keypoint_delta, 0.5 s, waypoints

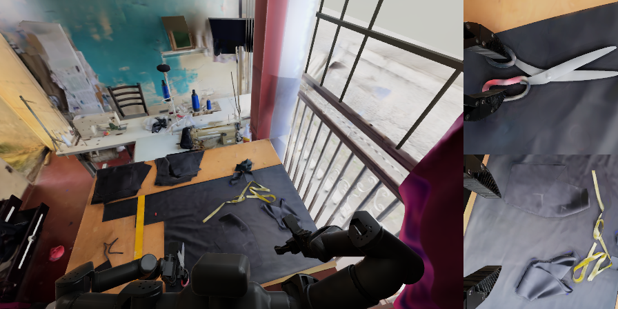R 229 1037 377, -21 91 36, 86 0 50, 105. L -323 1227 260, 0 100 1, 100 0 6, 53. Camera 1246, -2 72 69, 100 3 0

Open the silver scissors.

R500500500 L499506501515499500489500497
